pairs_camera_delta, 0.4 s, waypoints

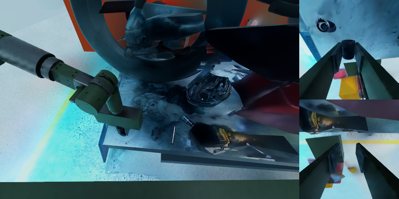R 406 106 340, -1 61 79, 100 8 -5, 31. L -103 125 569, 0 61 79, 98 17 -13, 24. Base. Head 0 52. Camera 555, 0 -61 -79

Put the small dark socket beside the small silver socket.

R: position x=+0 y=+0 z=+0 rotation rx=+0.0 ry=+0.3 rz=+0.4 grip=-1 | L: position x=-1 y=+7 z=+8 rotation rx=+0.3 ry=-0.2 rz=+0.4 grip=+15 | base forward=+0 left=+0 turn_left=+0.1 | head pan=+0.0 tilt=-0.1
